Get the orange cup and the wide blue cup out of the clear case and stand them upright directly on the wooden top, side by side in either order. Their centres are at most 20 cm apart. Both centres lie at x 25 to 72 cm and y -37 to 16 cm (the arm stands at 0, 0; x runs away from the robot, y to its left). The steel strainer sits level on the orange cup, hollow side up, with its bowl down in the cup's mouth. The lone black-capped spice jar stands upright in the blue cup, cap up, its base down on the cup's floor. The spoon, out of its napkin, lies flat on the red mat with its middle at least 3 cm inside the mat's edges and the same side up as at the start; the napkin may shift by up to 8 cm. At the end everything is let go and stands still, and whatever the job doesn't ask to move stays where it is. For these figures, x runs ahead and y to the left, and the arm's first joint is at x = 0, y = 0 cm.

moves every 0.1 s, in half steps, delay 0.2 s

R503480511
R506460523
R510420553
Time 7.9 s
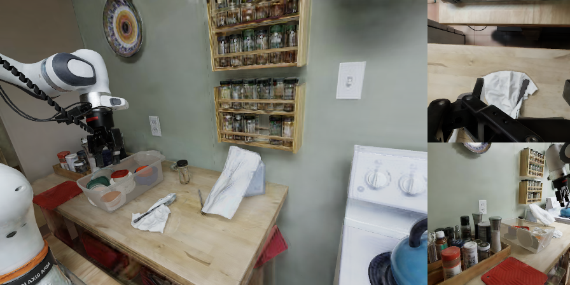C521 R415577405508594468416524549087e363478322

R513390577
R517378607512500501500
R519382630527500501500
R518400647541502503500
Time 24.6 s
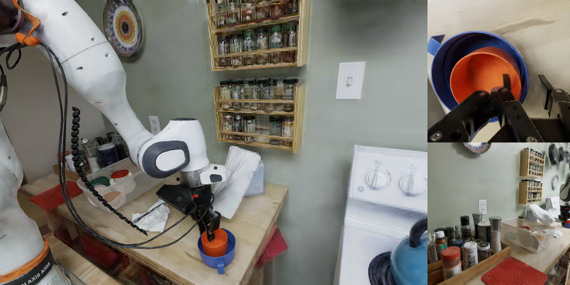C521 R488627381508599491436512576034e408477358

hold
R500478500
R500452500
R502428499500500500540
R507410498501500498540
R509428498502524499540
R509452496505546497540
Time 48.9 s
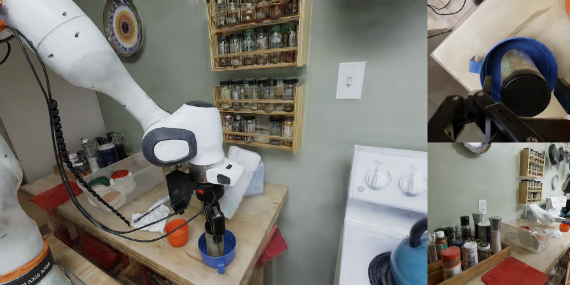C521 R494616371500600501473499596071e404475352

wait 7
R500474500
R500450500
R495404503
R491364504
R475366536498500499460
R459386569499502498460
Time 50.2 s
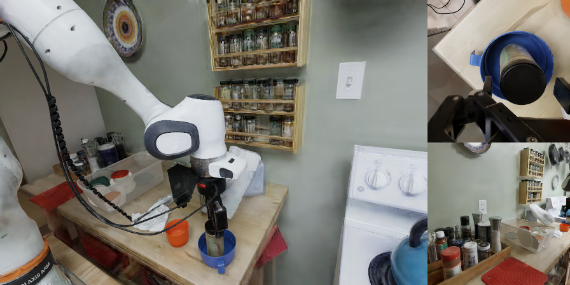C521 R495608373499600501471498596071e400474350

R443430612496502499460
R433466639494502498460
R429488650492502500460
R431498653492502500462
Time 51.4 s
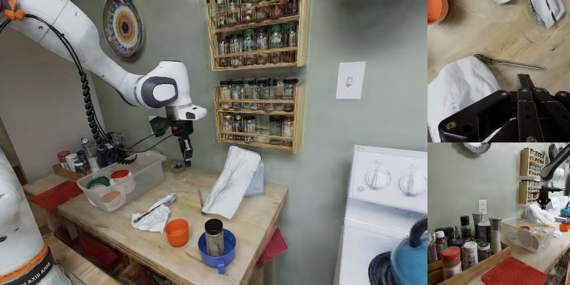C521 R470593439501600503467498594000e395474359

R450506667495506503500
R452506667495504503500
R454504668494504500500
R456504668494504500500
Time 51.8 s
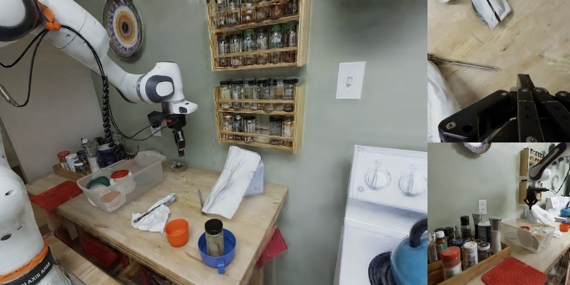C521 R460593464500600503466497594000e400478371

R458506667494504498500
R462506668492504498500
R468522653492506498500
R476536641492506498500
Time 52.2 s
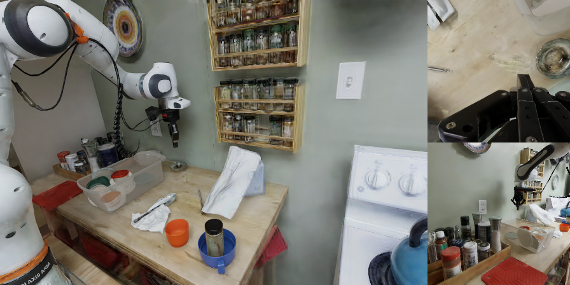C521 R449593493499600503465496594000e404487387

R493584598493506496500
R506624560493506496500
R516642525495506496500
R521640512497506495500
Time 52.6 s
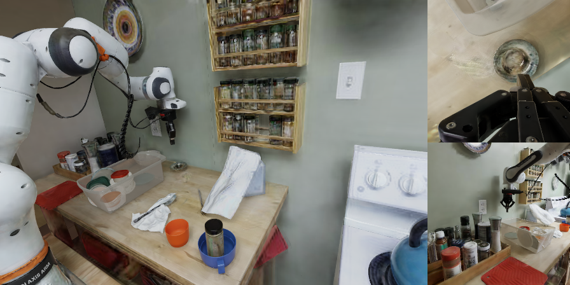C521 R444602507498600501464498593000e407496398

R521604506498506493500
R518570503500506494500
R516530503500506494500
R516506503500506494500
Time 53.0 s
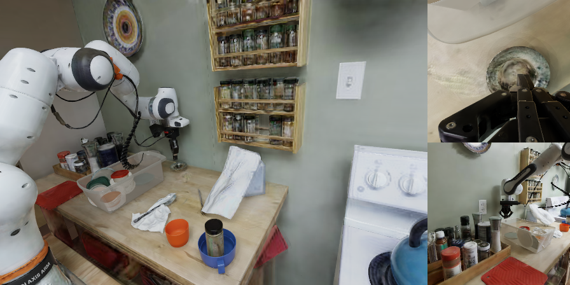C521 R445622508497600500465499594000e410504405

R516494501500506494500
R515492500500506494500
R513496498498506493500
R514496496498506493500
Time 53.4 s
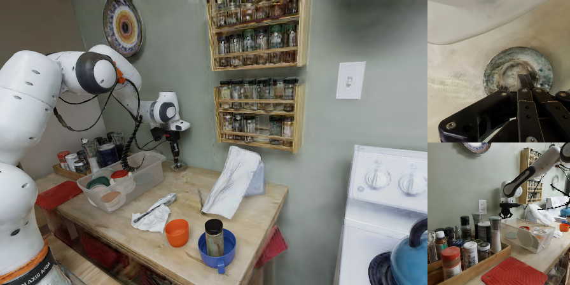C521 R445623509497600501465498594000e411505406

R510498495499504496500
R507498496
R503498497
R503498497
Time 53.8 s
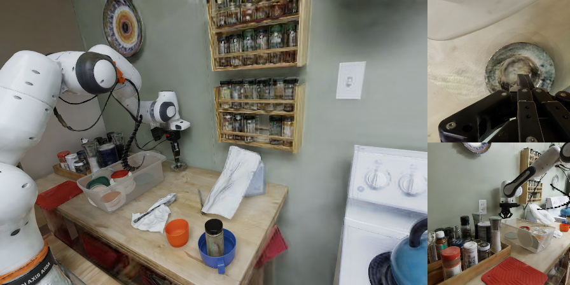C521 R446623508500600500467500594000e411505406

hold
hold
hold
hold
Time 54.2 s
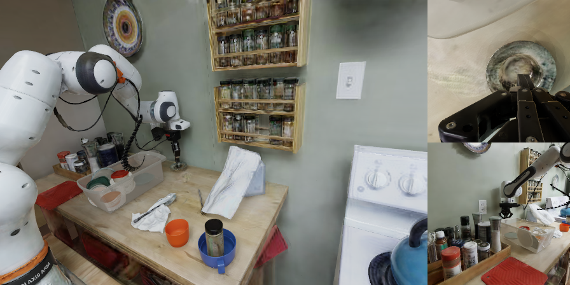C521 R447623508500600500467500594000e411505406

hold
R496498499
R498516499
R501534498
R501548498
R502560501
R506558493
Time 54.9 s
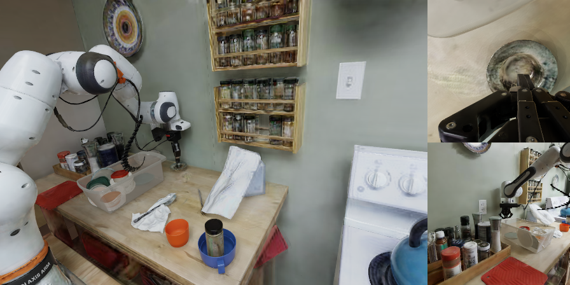C521 R447626508500600501467500594000e411506407

R510550488
R521534471
R527520456
R533510445
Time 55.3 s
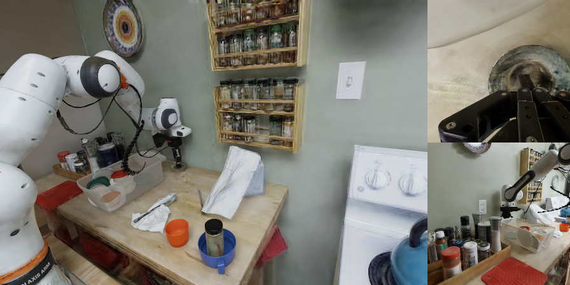C521 R448632506500600501468499595000e413508407

R533504435
R533498430
R530496425
R528496425
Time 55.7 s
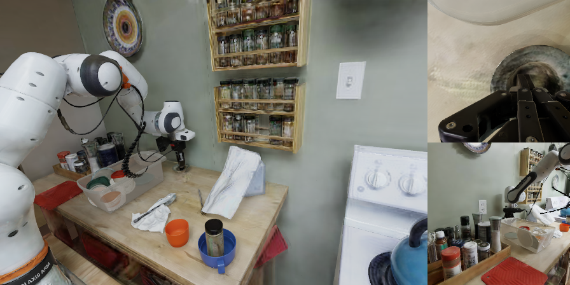C521 R454634499500600501469499595000e415506404

R528496425
R523496434
R519496441
R510496459
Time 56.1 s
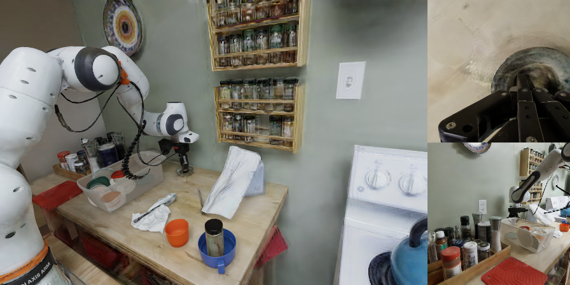C521 R459634490500600501468500595000e416502401

R503496474
R498496485
R498496491
R498498491
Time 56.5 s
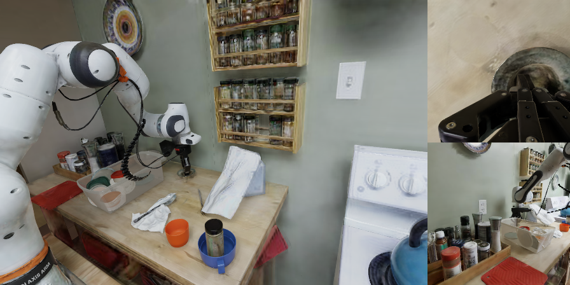C521 R460634487500600500468500595000e416500399

R500498494
R500498494
R499498496
hold
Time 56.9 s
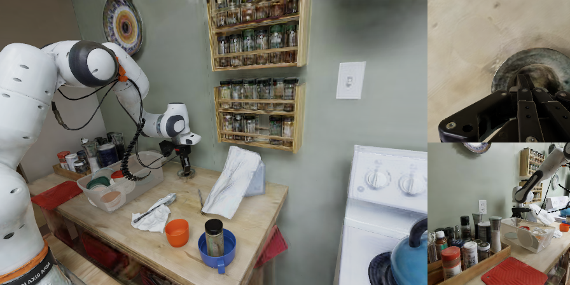C521 R460634486501600500467500594000e416500398

R496498501
R497500503
R497500503
hold
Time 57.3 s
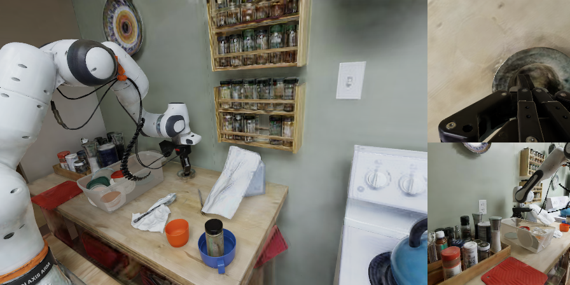C521 R460633485500600501467499594000e416500398

hold
hold
hold
R499476504
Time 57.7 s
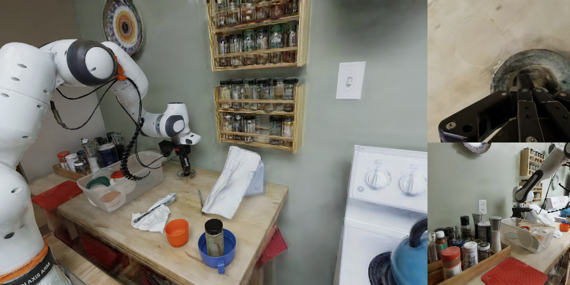C521 R460633486500600501467499594000e415499398

R498452508
R496440507
R494438505
R506458508496498501540
R518482511496496501540
R534502520495494503540
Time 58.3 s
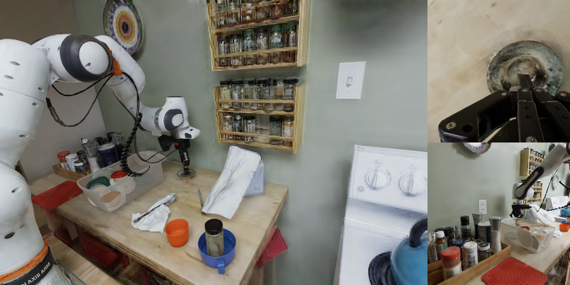C521 R460625487501600502467498594003e414497396

R544512527495492503540
R546518530495492503540
R542522529497494503540
R531520522497496503540
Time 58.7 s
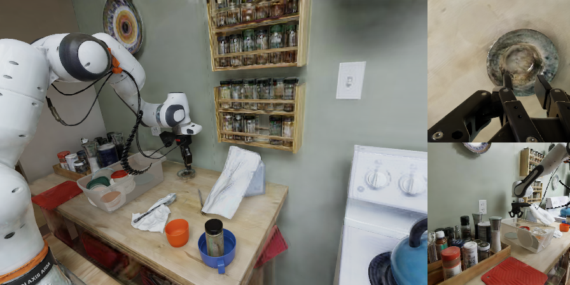C521 R465623490502600502463499593045e415498397

R521518514497498503535
R514514510495500503525
R510510507495500503516
R508508507497500503507
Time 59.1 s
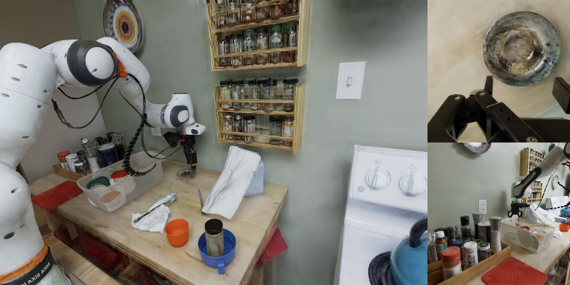C521 R467625491501600502462499593078e416500398

R508508507
R508510507
R505508506
R503506505
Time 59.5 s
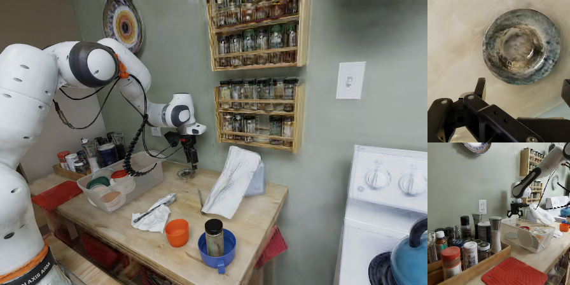C521 R467625491501600501462500593085e417501399

hold
hold
R499496498
R499496496
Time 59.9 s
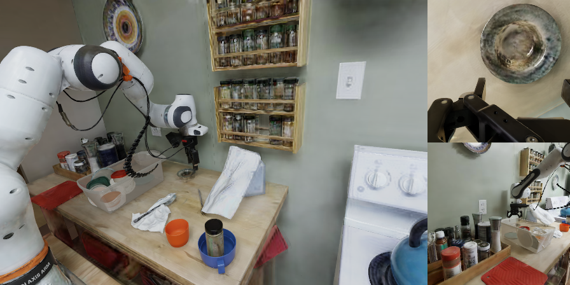C521 R468626492499600501463499593085e418503400

R499498496
R499498496
R499498496
R499498496
R499498496
R499498496
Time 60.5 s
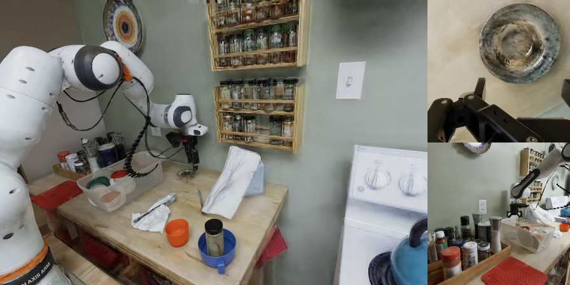C521 R468626493500600501462499593085e418503400

R502512492
R503524488
R503540490
R504552495
R506554502
R507552506
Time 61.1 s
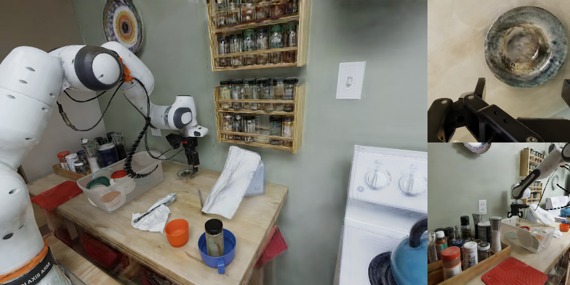C521 R468629490499600499462500593085e419503400

R506538508
R508524509
R508512509
R510508509
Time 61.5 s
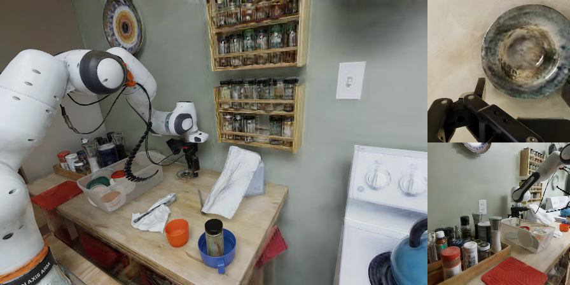C521 R467635490499600499462500593085e420505401

R498506506
R487506501
R478508496
R469506491
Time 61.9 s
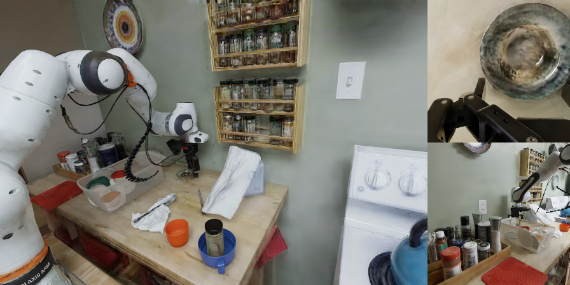C521 R467635490499600500462500593085e420506401

R475502493
R481496493
R489492495
R493492496
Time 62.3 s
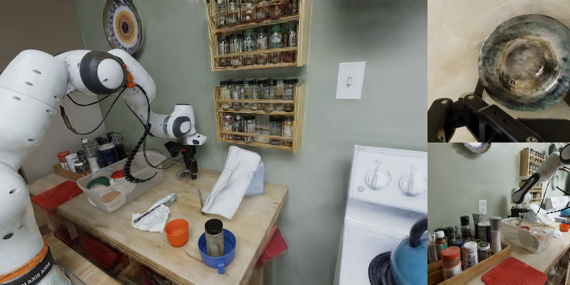C521 R465637490499600500461500592085e419505402

R493492496
R493494496
R495494496
R497496497
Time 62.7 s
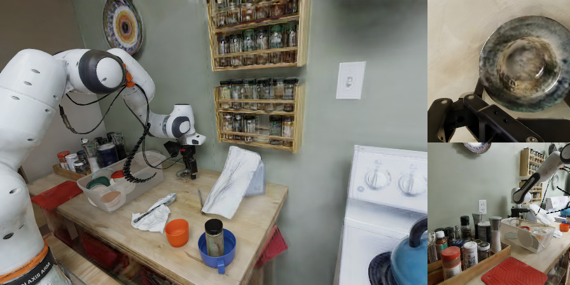C521 R464636490499600500461499592085e419505401

R499496498499502498460
R502500499499500498460
R504500499499500498460
R504502499
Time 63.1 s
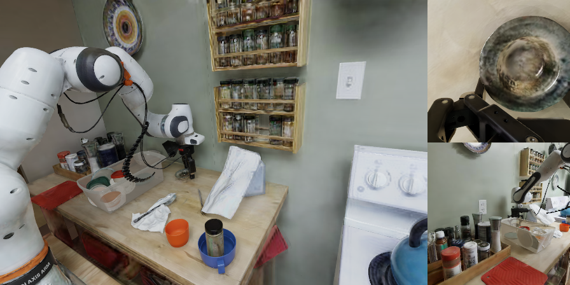C521 R463635489500600501462499593084e418504401

hold
hold
hold
hold
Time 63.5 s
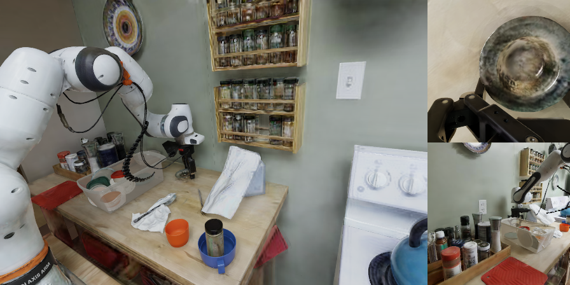C521 R464635489501600500462500593084e417503401

hold
R499484502
R499466502
R499444502
R498426499
R495430494
R494442492
R492466491
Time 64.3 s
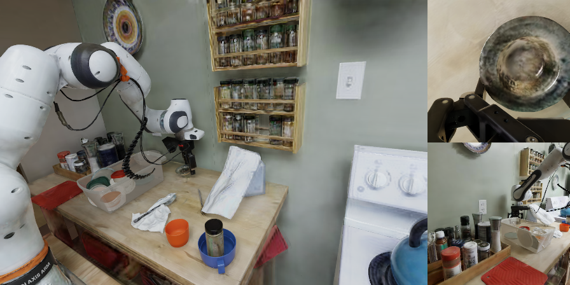C521 R465627490502600502462499593084e416501399

R490484491
R488496492496500505490
R488500492496500505490
R490500493498500506490
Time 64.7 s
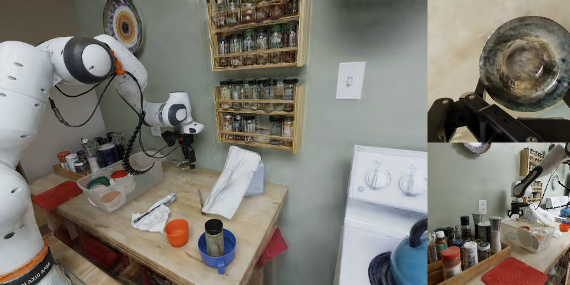C521 R465623490503600501462500593084e415498397

R489498495
R490498497
R492496498
R494496500
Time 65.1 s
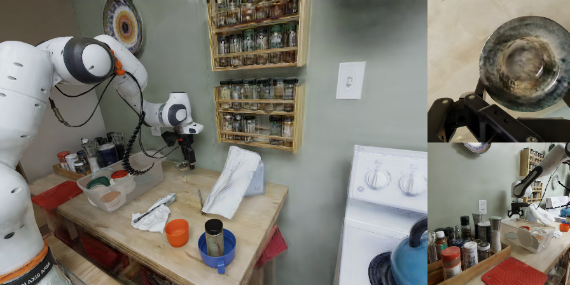C521 R464623489502600500462501593084e415498397

R496496501
hold
hold
hold
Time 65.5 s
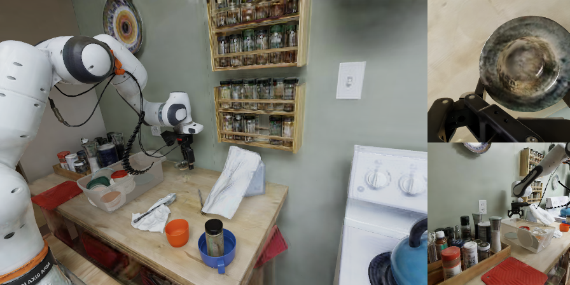C521 R463623489501600500463500593084e415498397

hold
hold
hold
hold
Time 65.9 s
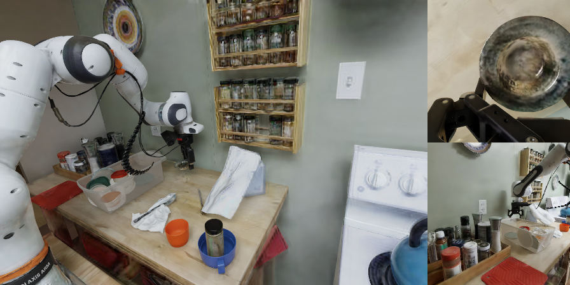C521 R464623489500600501462499593084e415498397

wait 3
R501478496
R500454492
R504442451498496499490
R505440412498490499490
R504456364500486500490
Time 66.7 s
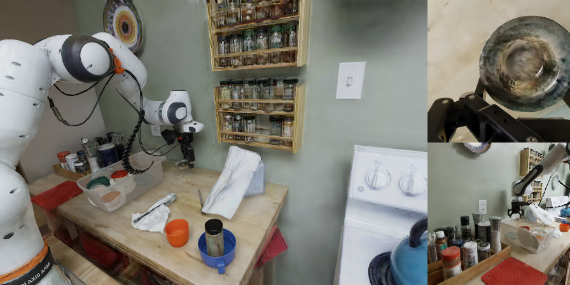C521 R464619488500600501462499592084e414495394

R503474332500484500490
R501486317502484499490
R499492315503482497490
R497494316503482497490
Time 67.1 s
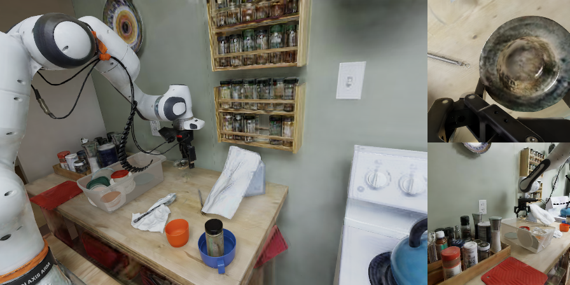C521 R466614468499600499455500589084e411487383

R498492318503482497490
R502490321506482495490
R503488324506482495490
R505486324506480495490
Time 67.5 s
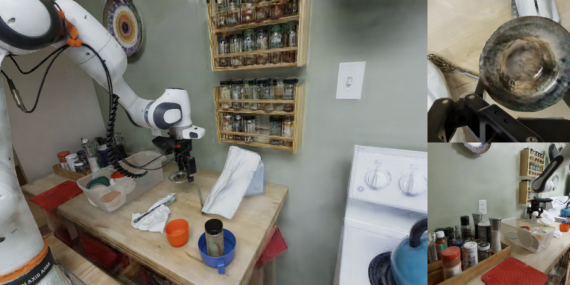C521 R466615440498600498447501585084e405479370

R506484327506480495490
R508484336506482493490
R510484343506482493490
R510492372506484493490
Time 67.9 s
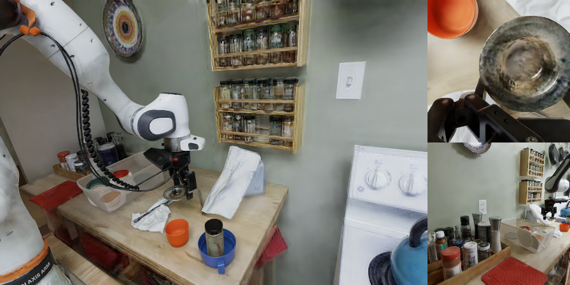C521 R467615412497600498439500579084e397474358

R511500397506486493490
R513522441504490493490
R514544473502494492490
R516550494502496492490
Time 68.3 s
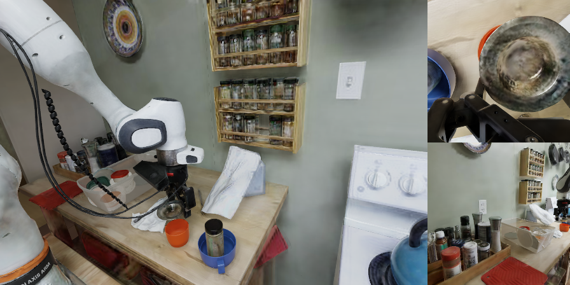C521 R466616393497600500434498575084e392473351

R520550504500496494490
R524536505
R527520508
R526508510
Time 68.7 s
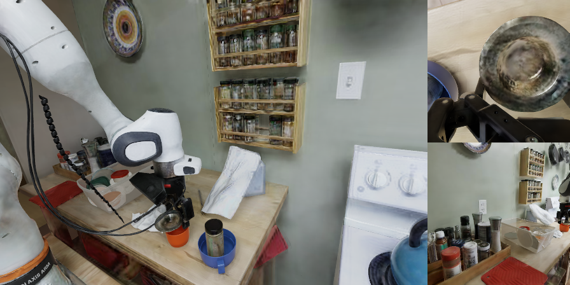C521 R465623391498600500433498574084e394473352

R528504510
R526504510
R526504510
R523504509
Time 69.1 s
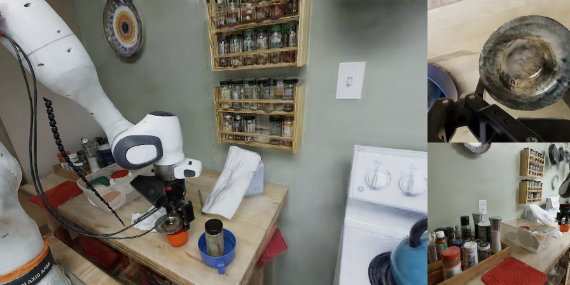C521 R465624391498600500433499574083e396473353

R519504506
R513502504
R507498504
R501496502
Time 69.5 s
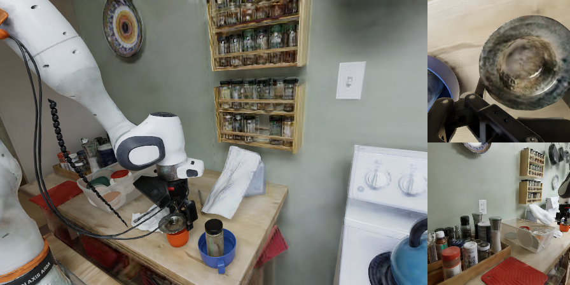C521 R468625392500600500433500574083e398474354

R498496501
R496496499
R496496499
R496496499
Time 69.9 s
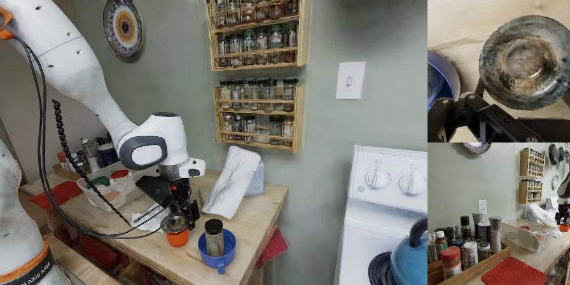C521 R469624393500600500432500573083e398474355

R496496499
R496496499
R496496499
R496496499
R496496499
R496498499
R494498498
R494500498
R494506498
R494512500
R496518501
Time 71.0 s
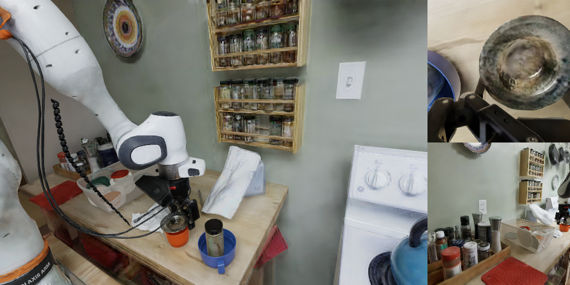C521 R469624393500600500432500574083e398474354

R497522503
R501520504
R505516506
R507516506
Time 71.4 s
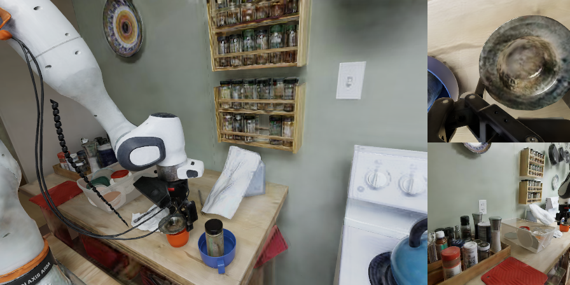C521 R467625392499600500432500574083e398474354

R507514506
R507514506502502499514
R507514506
R505514506
